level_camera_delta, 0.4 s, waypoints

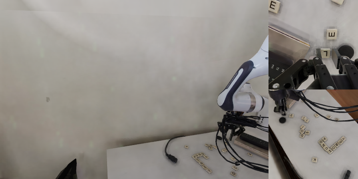R 570 523 671, 0 100 0, -90 0 43, 26. Camera 545, 0 30 95, 100 0 0

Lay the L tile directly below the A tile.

R499509500500500500501
